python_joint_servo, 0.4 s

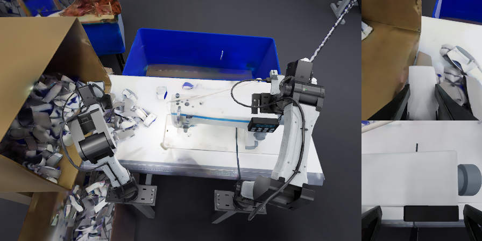R joints -12 76 98 -84 -6 -12, 274 -273 312, 48 0 -88, 1 -100 1, 98. L joints 31 100 57 2 16 11, 422 425 104, 77 13 -63, 19 -98 4, 30. Camera -170 8 905, 52 4 -85, 7 -100 0
right.servo_j([-0.213, 1.328, 1.717, -1.463, -0.101, -0.206])
right.gripper.move(0.098)
left.servo_j([0.534, 1.738, 0.988, 0.036, 0.287, 0.191])
left.gripper.move(0.030)

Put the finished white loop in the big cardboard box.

left.servo_j([0.509, 1.892, 1.175, 0.102, -0.002, -0.010])
left.gripper.move(0.027)
